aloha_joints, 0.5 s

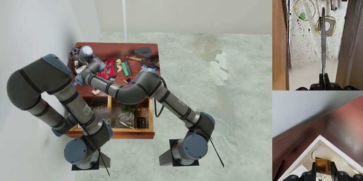R joints -36 -160 -35 -42 90 0, 695 433 24, 31 43 -85, 81 -59 0, 27. L joints -50 -123 -153 -2 95 35, 264 387 -150, -16 -2 -99, 8 -100 1, 4. Camera -112 18 1021, 49 -3 -87, -4 -100 2
[-0.871, -2.147, -2.669, -0.033, 1.666, 0.608, 0.05, -0.622, -2.797, -0.619, -0.737, 1.572, -0.003, 0.31]

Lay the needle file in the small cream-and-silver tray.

[-0.871, -2.152, -2.669, -0.029, 1.666, 0.608, 0.00, -0.620, -2.800, -0.619, -0.736, 1.570, -0.001, 0.00]
